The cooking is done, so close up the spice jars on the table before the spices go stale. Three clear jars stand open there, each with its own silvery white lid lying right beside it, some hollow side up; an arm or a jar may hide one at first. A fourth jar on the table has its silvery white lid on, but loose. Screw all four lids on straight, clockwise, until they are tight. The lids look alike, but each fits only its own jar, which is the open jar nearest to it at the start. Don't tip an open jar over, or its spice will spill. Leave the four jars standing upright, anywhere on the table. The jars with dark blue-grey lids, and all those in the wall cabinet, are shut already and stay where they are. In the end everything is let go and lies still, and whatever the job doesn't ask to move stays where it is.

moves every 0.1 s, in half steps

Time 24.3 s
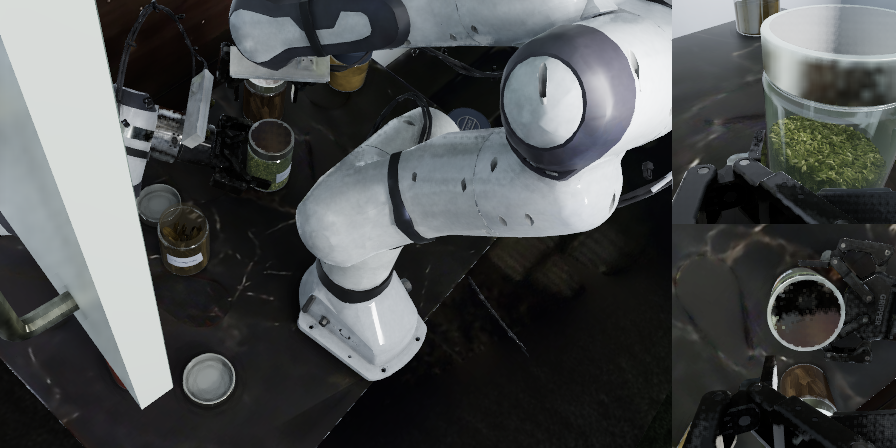C558 R502705429499600499400499492088e571591345 L509743425595530499499499400088e429640341

R503502491
R503504491 L504500501
R503506492 L506500502
R501506496 L506500502
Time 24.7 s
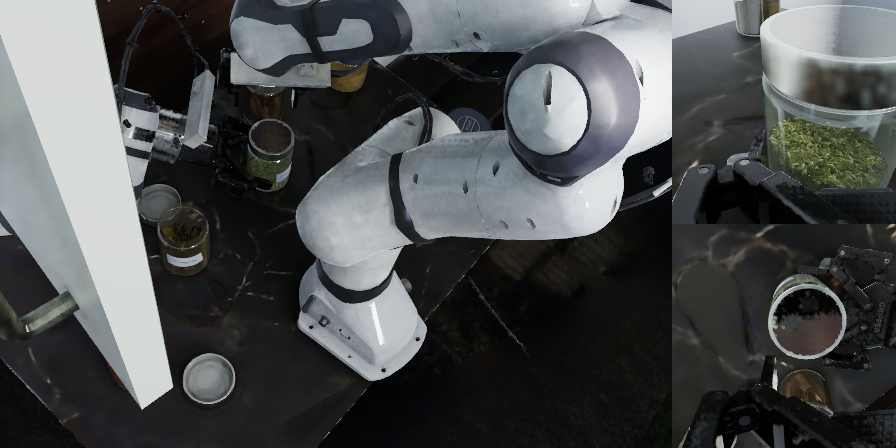C558 R502706427499600499400499491088e572591344 L510743425595530499499499400088e429640341

Re509504503
Re509504503
hold
hold
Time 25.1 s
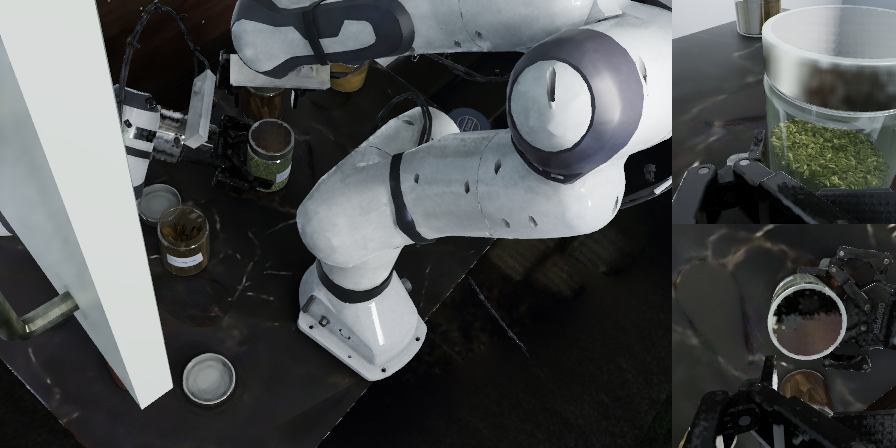C558 R502706427500600499400500491088e573591344 L510743425595530499499499400088e429640341

hold
hold
hold
hold
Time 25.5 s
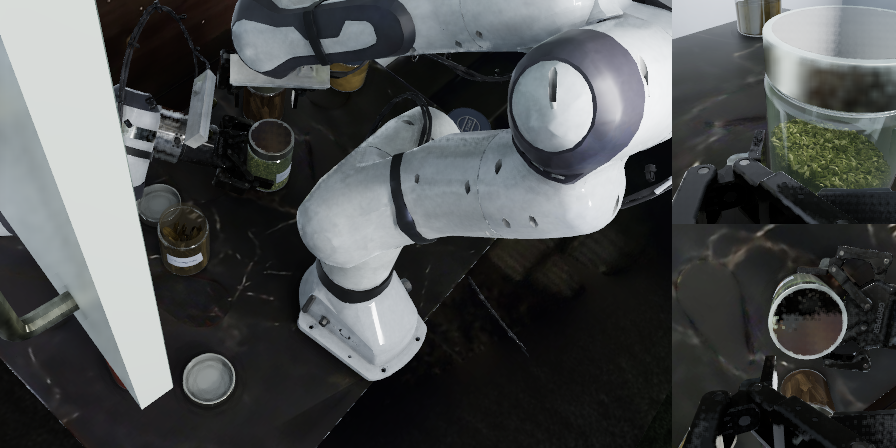C558 R502706427500600499400500491088e573591344 L510743425595530499499499400088e429640341

hold
hold
L498500499500500500460
L498500499500500500460
R492512505 L484494509500500500460
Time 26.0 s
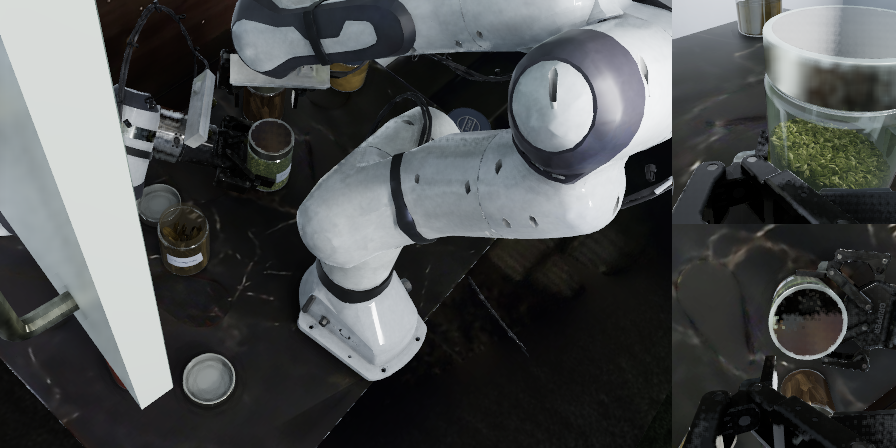C558 R502706427500600499400500491088e572591345 L510743426595530499500499400081e429640341

R483524511 L470488517500500500460
R475534516 L463490520501502498460
R477530515 L472496513501502498460
R481522512 L481502510
